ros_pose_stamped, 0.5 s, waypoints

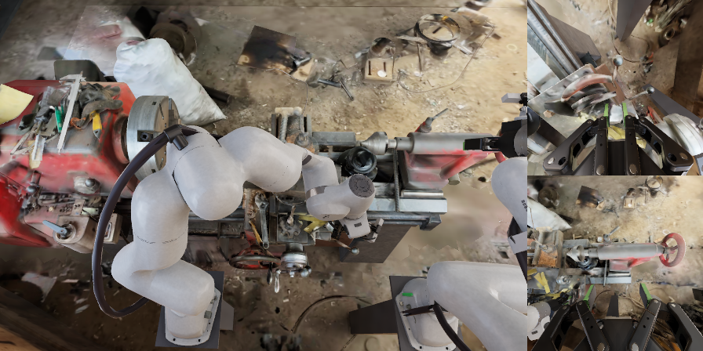R 353 -436 404, 51 -1 -86, 1 -100 2, 88. L 224 -110 51, -3 -2 -100, -89 45 1, 27. Camera -117 126 1129, 45 3 -89, 3 -100 -2
right_pose: {position: {x: 0.3525, y: -0.4359, z: 0.4044}, orientation: {x: 0.965, y: 0.006, z: 0.262, w: 0.007}}
right_gripper: {position: 0.0876}
left_pose: {position: {x: 0.2235, y: -0.1097, z: 0.0514}, orientation: {x: 0.524, y: -0.852, z: 0.002, w: 0.016}}
left_gripper: {position: 0.0271}

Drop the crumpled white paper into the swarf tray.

left_pose: {position: {x: 0.2219, y: -0.1105, z: 0.0614}, orientation: {x: 0.526, y: -0.850, z: -0.010, w: -0.016}}
left_gripper: {position: 0.0000}
